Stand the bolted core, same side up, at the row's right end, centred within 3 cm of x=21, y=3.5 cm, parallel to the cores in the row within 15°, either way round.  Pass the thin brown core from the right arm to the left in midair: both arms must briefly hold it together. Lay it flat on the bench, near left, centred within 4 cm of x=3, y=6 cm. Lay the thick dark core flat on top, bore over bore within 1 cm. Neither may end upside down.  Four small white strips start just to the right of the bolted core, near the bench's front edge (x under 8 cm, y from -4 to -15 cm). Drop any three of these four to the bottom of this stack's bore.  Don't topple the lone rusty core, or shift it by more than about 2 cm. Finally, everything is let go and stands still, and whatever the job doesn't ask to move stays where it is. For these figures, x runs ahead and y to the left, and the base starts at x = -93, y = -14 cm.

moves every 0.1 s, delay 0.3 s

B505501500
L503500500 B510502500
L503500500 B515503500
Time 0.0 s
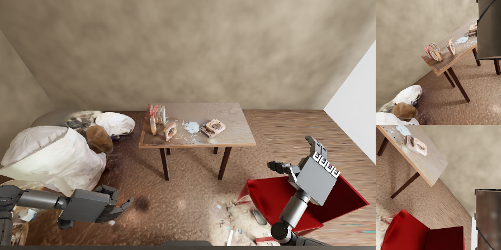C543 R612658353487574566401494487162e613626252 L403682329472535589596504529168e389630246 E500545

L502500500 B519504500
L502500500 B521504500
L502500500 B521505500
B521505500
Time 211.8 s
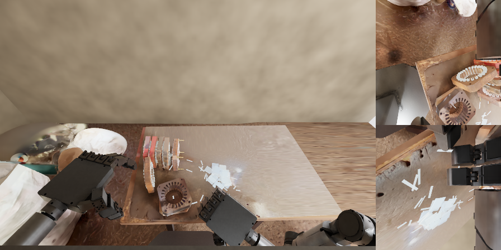C544 R527678306502587550513549414013e606611274 L444632305511599491462512591131e357607260 E500545

R499477506488508498500
R500488504493505499500
R500496501
hold
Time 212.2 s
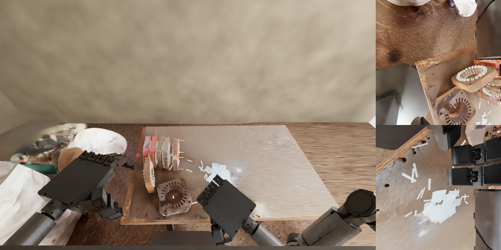C544 R527668309511594532504532405013e612603282 L444632305511599491462512591131e357607260 E500545

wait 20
R500500500500500500495
R500500500500500500495
hold
hold
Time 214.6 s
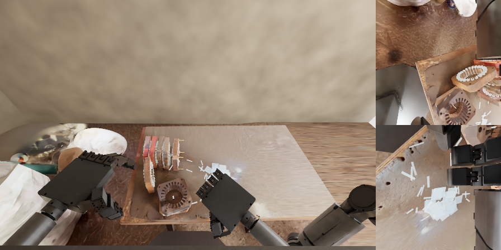C544 R527665310512595529501529404010e613601284 L444632305511599491462512591131e357607260 E500545

hold
hold
hold
hold
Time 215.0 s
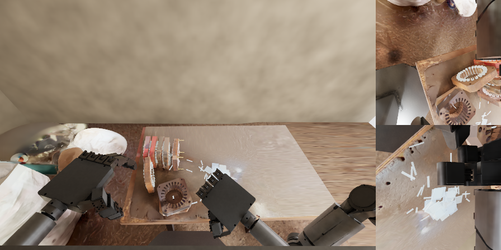C544 R527665310512595529501529404005e613601284 L444632305511599491462512591131e357607260 E500545

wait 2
R501501499500500500525
R502502498500500500525
R503503498500500500510
R503503498
R503502499e508504495
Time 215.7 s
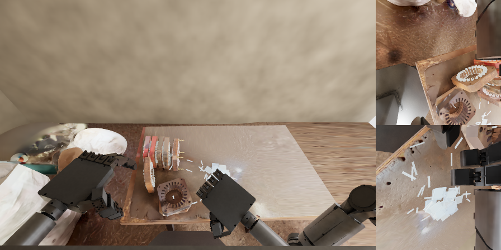C544 R527666310512595529501529404026e613601284 L444632305511599491462512591131e357607260 E500545

R502501499500500500519e509504494
R502502499500500500519
R502502499500500500507
R502502499
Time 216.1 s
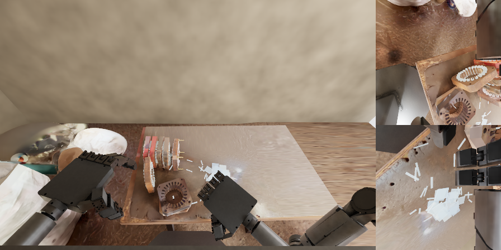C544 R529667309512595529501529404038e615602282 L444632305511599491462512591131e357607260 E500545

R502501499
R502501499
R502502499
R502502499e506503495
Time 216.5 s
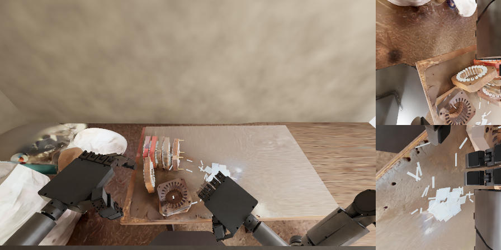C544 R529667308512595529501529404051e616603281 L444632305511599491462512591131e357607260 E500545

R501501498e506503495
R502501499
R502502499
R502502499
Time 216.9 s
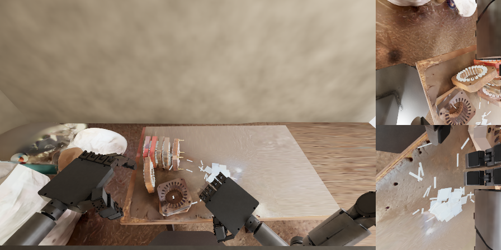C544 R530668308512595529501529404051e617603280 L444632305511599491462512591131e357607260 E500545

hold
hold
hold
hold
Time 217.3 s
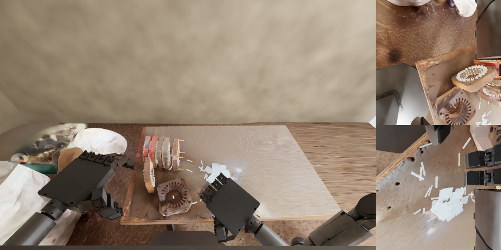C544 R531668308512595529501529404051e618604280 L444632305511599491462512591131e357607260 E500545

R500501499499499500500e502499501
R499503498498496499500e505497502
R499505497497494497500e510494502
R500506496496492495500e514492502
R502507494494490494500e518489503
R506508494494489493500e520487503
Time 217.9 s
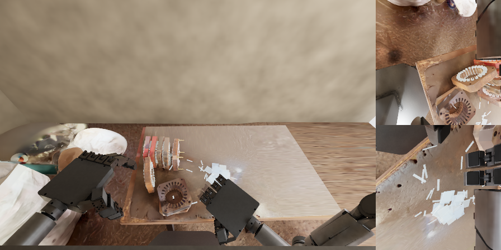C544 R531670306513595527506526404051e620603280 L444632305511599491462512591131e357607260 E500545

R510507494495489491500e521486502
R513507494495489490500e521486501
R516507494496489491500e520486500
R519506497497491491500e518487499
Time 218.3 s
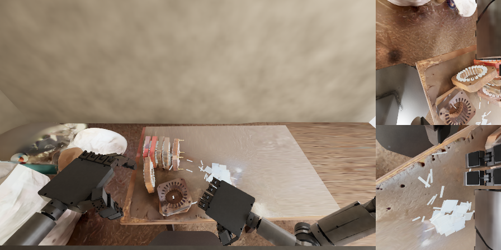C544 R532673303518596521523517404051e627599281 L444632305511599491462512591131e357607260 E500545

R519505498497493491500e515489498
R516503499498495493500e512492498
R510501500499498496500e507495499
R504500500e503498500
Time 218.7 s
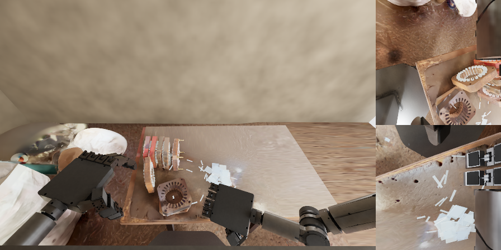C544 R539676300529594518539506408051e634594280 L444632305511599491462512591131e357607260 E500545

hold
hold
hold
hold
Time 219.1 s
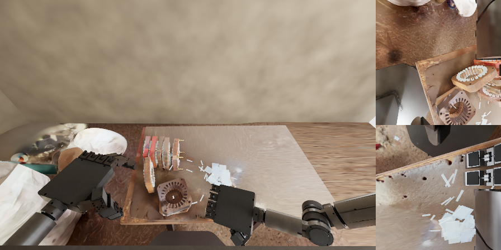C544 R542677300533593518542503409051e636592280 L444632305511599491462512591131e357607260 E500545

R498503501
R496504502
R495504502
R495504501e500510492
R496504501e501512490
R497504501500501500500
R497503502
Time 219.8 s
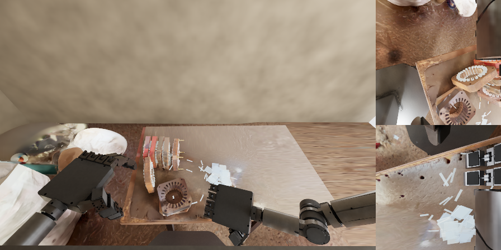C544 R540678301533593519542503409051e635592280 L444632305511599491462512591131e357607260 E500545

R497502500
R498502500
R499503501
R499503501e500506495
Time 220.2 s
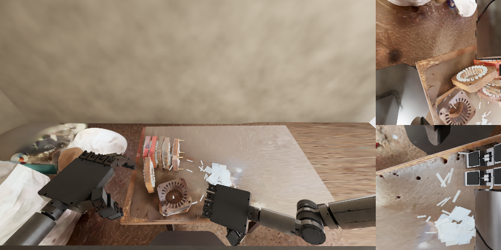C544 R539679301533593518542503409051e635595278 L444632305511599491462512591131e357607260 E500545

R499503500e501506494
R499503500
R499503500
R499502500
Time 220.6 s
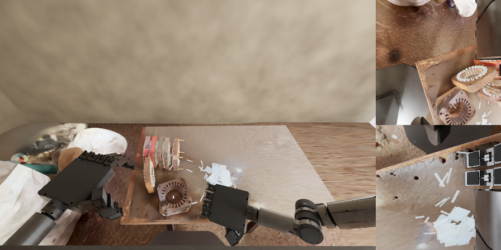C544 R538680302533593519541503409051e634597278 L444632305511599491462512591131e357607260 E500545

R499502500
R499502500
R499502500
R499502501
